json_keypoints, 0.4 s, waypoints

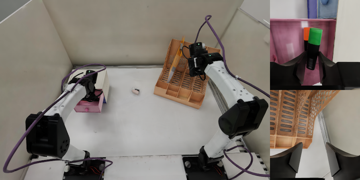R 416 -344 263, 58 -53 -61, -26 -84 48, 54. L 355 317 145, 39 49 -78, 91 -5 42, 28. Camera -124 53 795, 62 -2 -78, -3 -100 0
{"right": {"points": [345.9, -279.9, 336.2, 425.5, -313.0, 244.8, 406.0, -375.1, 280.6]}, "left": {"points": [308.3, 258.6, 238.9, 376.8, 315.9, 155.1, 332.9, 318.1, 134.8]}}

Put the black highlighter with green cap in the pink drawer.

{"right": {"points": [345.9, -279.9, 336.1, 425.5, -312.8, 244.7, 406.0, -375.3, 280.6]}, "left": {"points": [308.4, 257.6, 239.7, 383.2, 314.6, 158.7, 325.6, 317.6, 132.4]}}
